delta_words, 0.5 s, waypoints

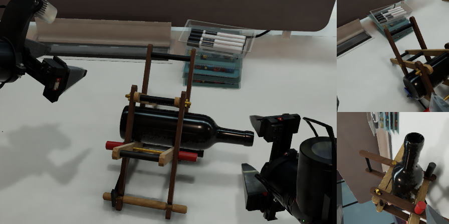R 131 472 422, -28 31 91, -7 94 -34, 84. L -171 382 518, 59 47 66, 75 0 -67, 87. Camera 625, 0 69 72, 100 0 0

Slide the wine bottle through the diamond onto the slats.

done
